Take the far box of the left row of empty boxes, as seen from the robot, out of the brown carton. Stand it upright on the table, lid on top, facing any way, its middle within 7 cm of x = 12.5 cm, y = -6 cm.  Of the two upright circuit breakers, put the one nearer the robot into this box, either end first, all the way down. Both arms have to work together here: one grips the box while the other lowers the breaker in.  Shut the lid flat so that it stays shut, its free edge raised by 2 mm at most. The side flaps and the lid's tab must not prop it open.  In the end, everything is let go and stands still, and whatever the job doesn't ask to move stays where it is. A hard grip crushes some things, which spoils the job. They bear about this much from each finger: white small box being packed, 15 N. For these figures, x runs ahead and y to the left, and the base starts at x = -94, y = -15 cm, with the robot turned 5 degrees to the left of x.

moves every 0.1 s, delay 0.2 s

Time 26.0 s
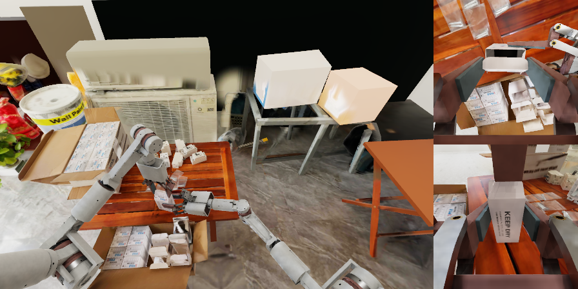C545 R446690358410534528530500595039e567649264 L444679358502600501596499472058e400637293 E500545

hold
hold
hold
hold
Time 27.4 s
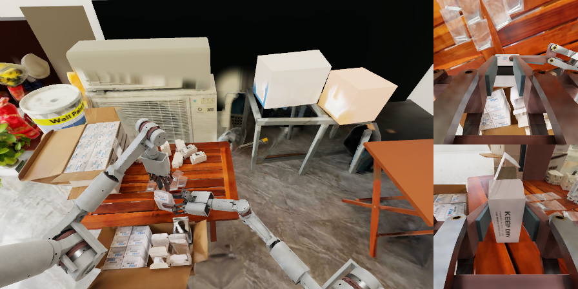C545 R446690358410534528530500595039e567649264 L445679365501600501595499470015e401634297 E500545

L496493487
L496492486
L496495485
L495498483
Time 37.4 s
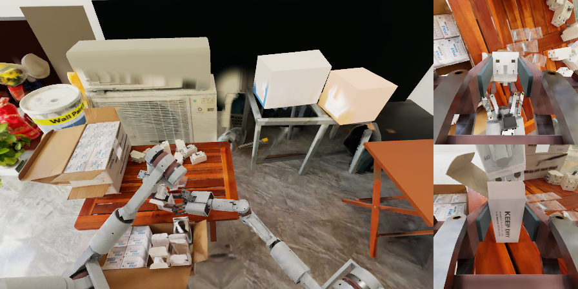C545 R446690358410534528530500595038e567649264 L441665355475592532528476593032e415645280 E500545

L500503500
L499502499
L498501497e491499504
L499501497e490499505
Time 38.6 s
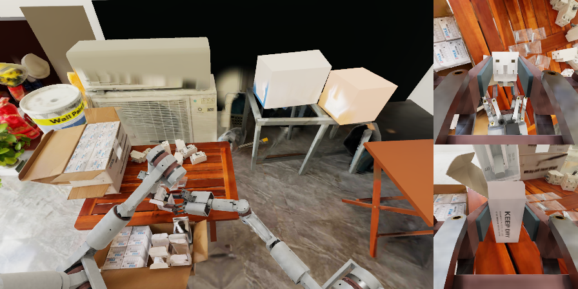C545 R446690358410534528530500595038e567649264 L440667355474592528529479594032e411644283 E500545

hold
hold
hold
hold
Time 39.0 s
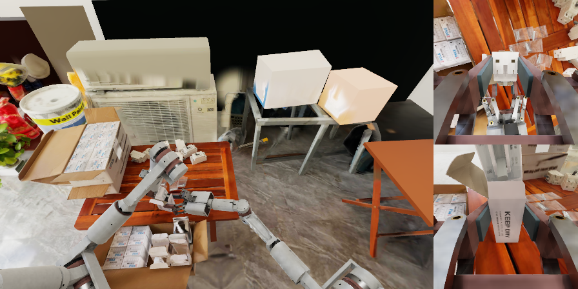C545 R446690358410534528530500595038e567649264 L440667356473593527529481594032e411642286 E500545

L500502503495500502490
L499505505490500503490
L500505507490500503490
L500505507492499503490
L501507505495500502490
L501510503496500501490e494494509
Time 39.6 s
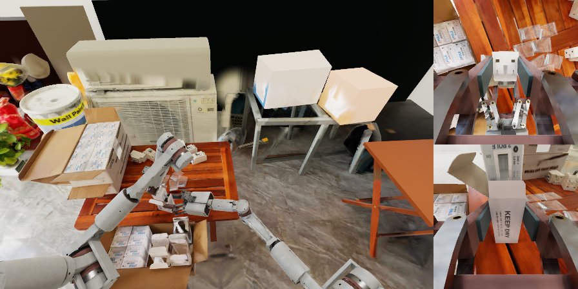C545 R446690358410534528530500596038e567649264 L440670358469594513529496596032e414638291 E500545

L500512501e491497506
L498512502
L500514500
L500514499
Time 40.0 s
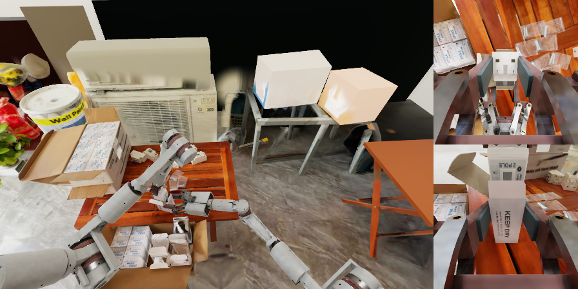C545 R446690358410534528530500595038e567649264 L441674359468594510529500596032e414636294 E500545

L500513499
L499514499e491502500
L499508499500500500514e492500501
L498502500500500501508
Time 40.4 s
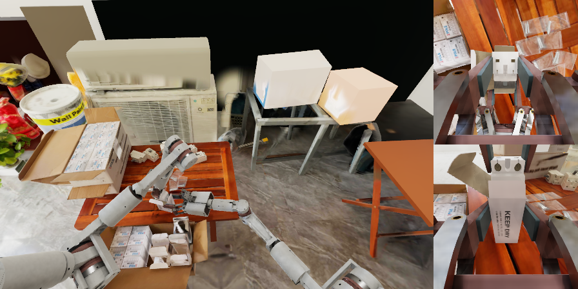C545 R446690358410534528530500595038e567649264 L441680359468594510529500596032e412637293 E500545

L500500500500500500506
hold
hold
hold
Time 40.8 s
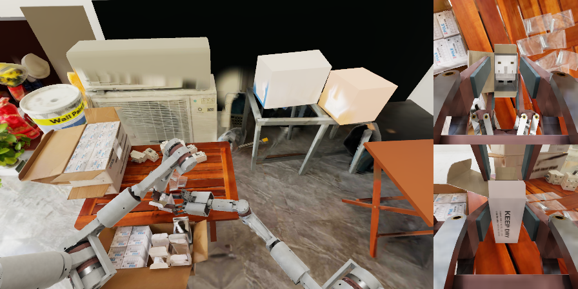C545 R446690358410534528530500595038e567649264 L441681359468594510529500596041e411637293 E500545

L500489501
L501477502
L503479503500502499500
L503485502500503499500
L502492500498511497500
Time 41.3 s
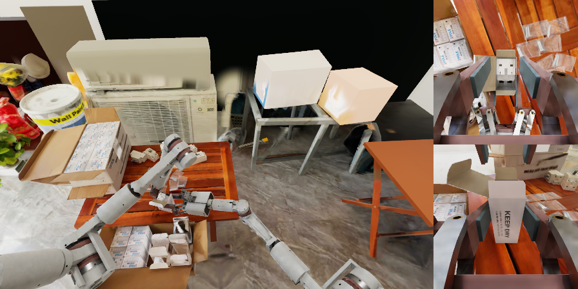C545 R446690358410534528530500595038e567649264 L440675359467594510530500595041e411636295 E500545

L502497500496519495500
L502498500494526493500e473498504
L503499499493531492500e469497504
L501499500494531491500
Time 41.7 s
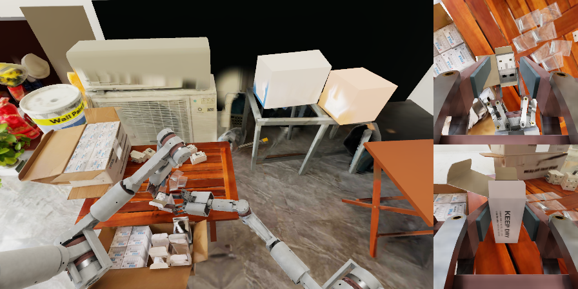C545 R446690358410534528530500595038e567649264 L442672359478597511555503583041e405634296 E500545

L502499499493532491500
L500500499494532494537
L500501500495532496537
L499502500496533498527
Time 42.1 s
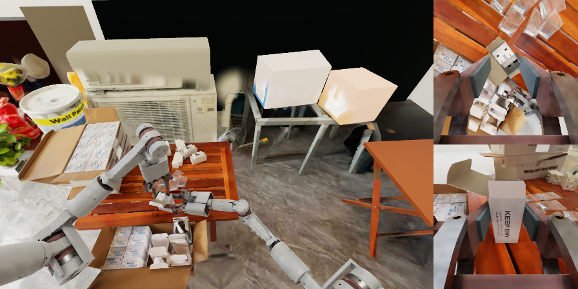C545 R446690358410534528530500595038e567649264 L444672358495600508589501546051e394632299 E500545

L499502500496533500508
L498502500496532500500e488489509
L499502501497531500500e490490508
L499502500498523500500
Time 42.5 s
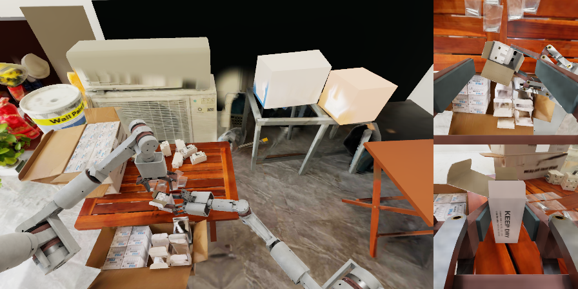C545 R446690358410534528530500595038e567649264 L444672358500600503600500496077e386627303 E500545

L499501501498516500500
L500501501499508500500
hold
hold
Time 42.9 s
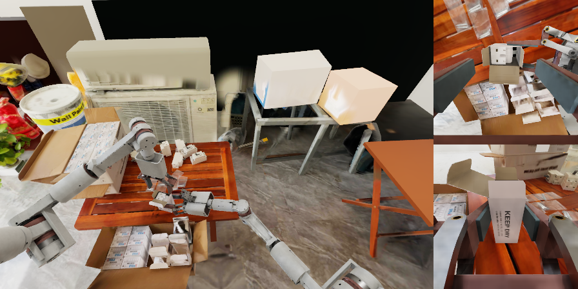C545 R446690358410534528530500595038e567649264 L444673358500600501595500470077e383624305 E500545

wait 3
R500499501508499498500
R500498501516499496500
R500497500524500493500
R500497499531500491500
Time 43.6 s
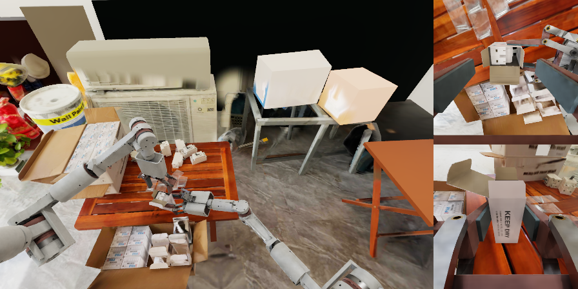C545 R446689359411533531529488595038e567649262 L444673358500600501595500470077e383624305 E500545

R500498497525499493500
R500499498517499495500
R500500499508500498500
hold
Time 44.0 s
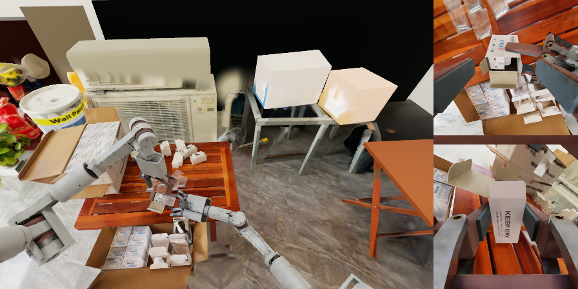C545 R445688358414530542525453585038e568651256 L444673358500600501595500470077e383624305 E500545

R500501500492500502500
R500501500484500504500
R500500501476501507500
R501501502470501509500e504494524
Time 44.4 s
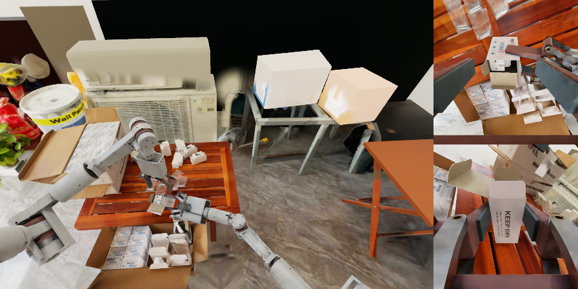C545 R444689356413531539526461589038e568651257 L444673358500600501595500470077e383624305 E500545

R501502502476501507500e503494522
R501506501483500504500
R500504501491500502500
R500500502
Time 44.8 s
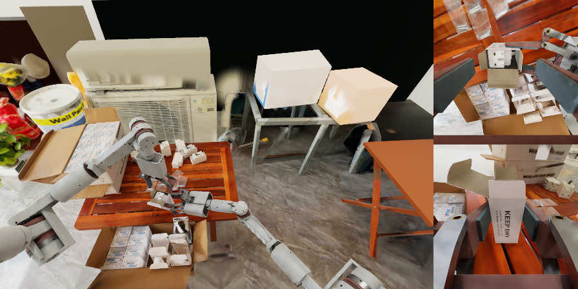C545 R445690357410534528529499596038e569649264 L444673358500600501595500470077e383624305 E500545

hold
hold
L497507499498500494500
L495513498496500488500
L493515498496499489500
